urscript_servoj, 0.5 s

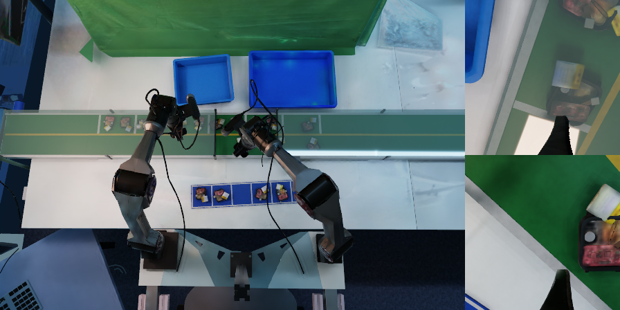R joints 40 117 -94 -1 66 -6, 335 -22 80, 6 4 -100, 72 -69 2, 57. L joints -11 112 -88 0 67 60, 397 228 93, 5 -1 -100, -94 -34 -4, 56. Camera 13 2 1231, 24 3 -97, 2 -100 -2
servoj([0.6914, 2.0447, -1.6490, -0.0093, 1.1534, -0.1066]) # right
rq_move(108) # right
servoj([-0.1855, 1.9601, -1.5440, -0.0020, 1.1750, 1.0463]) # left
rq_move(111) # left

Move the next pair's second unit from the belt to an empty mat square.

servoj([0.6163, 1.8228, -1.3670, 0.0013, 1.1428, 0.0995]) # right
rq_move(106) # right
servoj([-0.3297, 2.0237, -1.6377, -0.0484, 1.1620, 0.9251]) # left
rq_move(110) # left
